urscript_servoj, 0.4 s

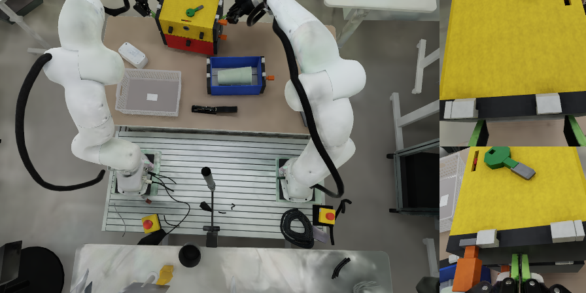R joints 38 22 -20 -95 63 115 -81, 611 -9 200, -3 77 -64, 95 -17 -26, 1. L joints -11 25 18 -84 -46 94 117, 654 280 196, -10 -63 -77, -99 16 -1, 78. Camera -173 -29 1164, 22 1 -98, 4 -100 0
servoj([0.6616, 0.3846, -0.3541, -1.6586, 1.1015, 2.0157, -1.4109]) # right
rq_move(253) # right
servoj([-0.1884, 0.4340, 0.3204, -1.4592, -0.8039, 1.6364, 2.0413]) # left
rq_move(12) # left

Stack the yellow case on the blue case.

servoj([0.6714, 0.3950, -0.3401, -1.6380, 1.1249, 2.0265, -1.4017]) # right
rq_move(255) # right
servoj([-0.1976, 0.4322, 0.3020, -1.4620, -0.8372, 1.6274, 2.0291]) # left
rq_move(14) # left
